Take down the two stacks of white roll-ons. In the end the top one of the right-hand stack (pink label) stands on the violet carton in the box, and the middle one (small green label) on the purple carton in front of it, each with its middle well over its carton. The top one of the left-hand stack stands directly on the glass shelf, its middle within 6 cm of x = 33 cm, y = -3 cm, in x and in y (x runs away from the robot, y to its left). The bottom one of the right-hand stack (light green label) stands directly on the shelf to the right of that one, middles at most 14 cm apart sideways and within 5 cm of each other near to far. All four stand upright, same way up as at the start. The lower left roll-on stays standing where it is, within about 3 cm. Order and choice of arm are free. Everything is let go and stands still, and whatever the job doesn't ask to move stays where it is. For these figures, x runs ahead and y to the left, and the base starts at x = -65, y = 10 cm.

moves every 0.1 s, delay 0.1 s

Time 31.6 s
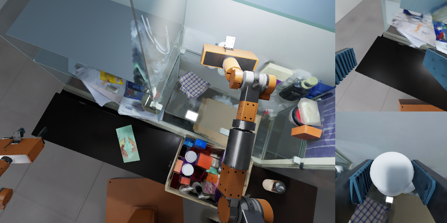C576 R549652345512566574599500484045e539629215 L356700279496568574600500505088e357654146 E500545

R524507445500492500490
R525512442500491500490
R523520446500492499490
R520526452499493499490
R514535466499495500490
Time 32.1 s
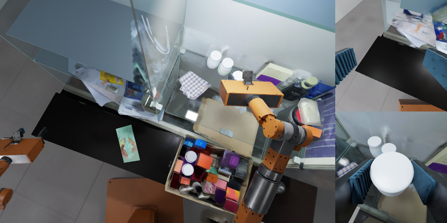C576 R560658320501567575600500499045e549643196 L356700279496568574600500505088e357654146 E500545

R509539480500497500490
R504531489
R502522495
R500511499
R500503499
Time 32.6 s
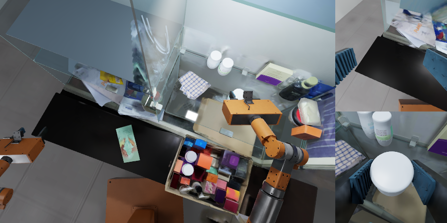C576 R565673312498567574600500502045e554648183 L356700280497568574600500505088e357654146 E500545

R500500500
hold
R500505500
R500510500500500499490
R500511500
R499511500
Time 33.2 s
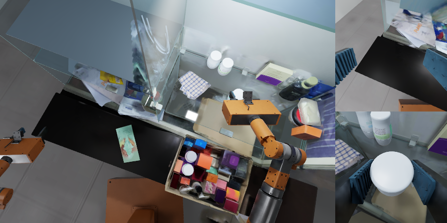C576 R565675312499566575600499502045e554649182 L356700280497568574600500505088e357654146 E500545

R499507500499500500514
R500503500499500500514
R500500500500500500511
hold
hold
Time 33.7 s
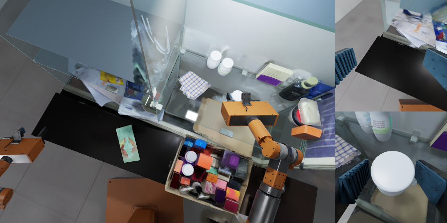C576 R565677312499567574600499502058e554649182 L356700280497568574600500505088e357654146 E500545

hold
R500494500
R500487500
R500477501
R500468502
R500474510500497500500
R499482517499494500500
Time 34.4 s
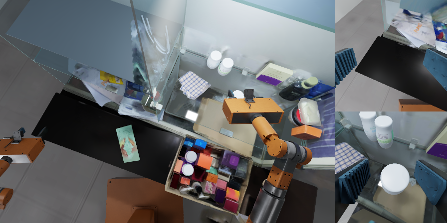C576 R564666314497567574600500504058e556646188 L356700280497568574600500505088e357654146 E500545

R499489529498490500500
R497496539497486500500
R498503539498489500500
R497508536499494500500
R496509525
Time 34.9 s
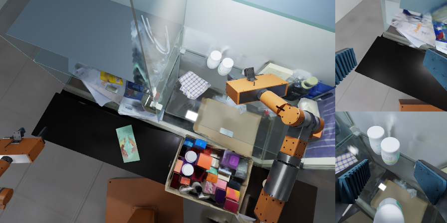C576 R562666329485570570598500522058e561638203 L356700280497568574600500505088e357654146 E500545

R497507516
R498504507
hold
hold
hold
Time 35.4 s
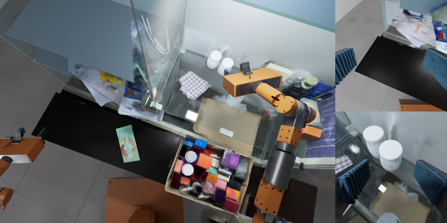C576 R561669335484570569597500523058e561634209 L356700280497568574600500505088e357654146 E500545

hold
R499504504
R498507509
R495513517
R494517523
R494514518
R496509515
